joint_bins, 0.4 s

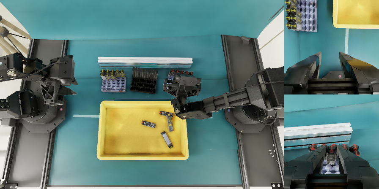R joints 7 20 33 -65 81 143, 151 -163 93, 93 -13 -35, -14 -99 1, 19. L joints 18 -46 45 -7 68 18, 43 260 213, 1 -41 -91, -100 -2 0, 32. Camera -158 24 806, 29 -1 -96, 0 -100 1

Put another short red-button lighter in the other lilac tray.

128 128 128 128 128 128 15 128 128 128 128 128 128 118
